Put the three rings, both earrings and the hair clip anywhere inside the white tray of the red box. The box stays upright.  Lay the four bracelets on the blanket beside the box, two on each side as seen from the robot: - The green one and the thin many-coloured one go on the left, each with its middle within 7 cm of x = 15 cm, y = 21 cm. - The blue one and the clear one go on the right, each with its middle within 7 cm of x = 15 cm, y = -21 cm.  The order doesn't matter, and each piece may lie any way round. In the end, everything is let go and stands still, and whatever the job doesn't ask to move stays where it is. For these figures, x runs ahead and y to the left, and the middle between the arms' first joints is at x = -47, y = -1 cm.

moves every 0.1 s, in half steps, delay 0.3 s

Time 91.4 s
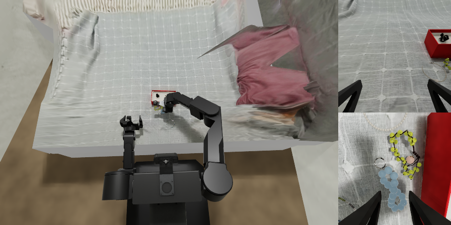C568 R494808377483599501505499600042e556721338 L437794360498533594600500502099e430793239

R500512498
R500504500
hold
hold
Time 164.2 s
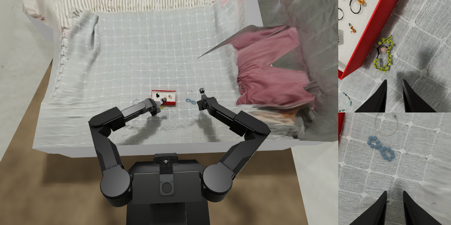C568 R556789378490594532595500530025e612716312 L477798372517596521555508417023e406727323

L517488515506468490534
L523494515506466490540
L530498511506468490527
L530502509506468490515
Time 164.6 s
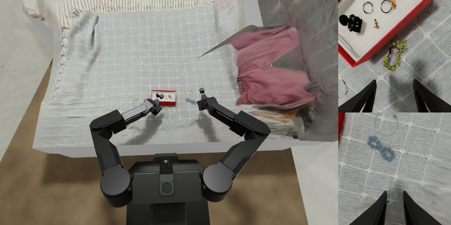C568 R556789378490594532595500530025e612716312 L476797375514595529577508436063e406732321

L525502513506466490500
L523506513506466490500
L521508515506466490500
L514508509504480494500e526530495
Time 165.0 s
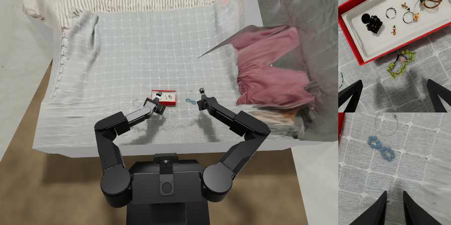C568 R556789378490594532595500530025e612716312 L477797378509592537591507460097e410738321

L510508508502482496500e524530495
L506510508502474494500
L512510509502476494500
L514514505502476494500
